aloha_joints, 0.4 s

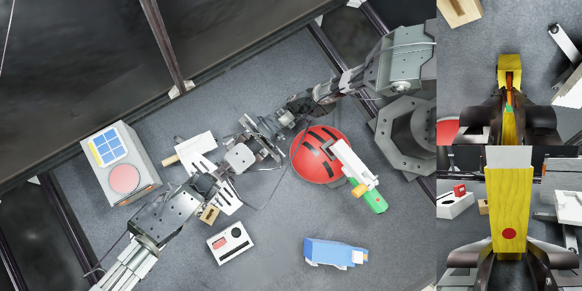R joints -43 39 34 -57 -72 15, 177 -24 21, -19 97 -15, 98 19 1, 29. L joints 21 16 16 -4 35 11, 168 20 64, 8 -35 -93, 98 19 2, 4. Camera 131 52 753, 15 -8 -99, -51 -86 0
[0.374, 0.287, 0.276, -0.064, 0.619, 0.186, 0.07, -0.747, 0.676, 0.600, -0.995, -1.253, 0.264, 0.55]

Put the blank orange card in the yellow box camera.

[0.375, 0.289, 0.276, -0.065, 0.617, 0.188, 0.00, -0.751, 0.676, 0.601, -0.997, -1.254, 0.267, 0.00]
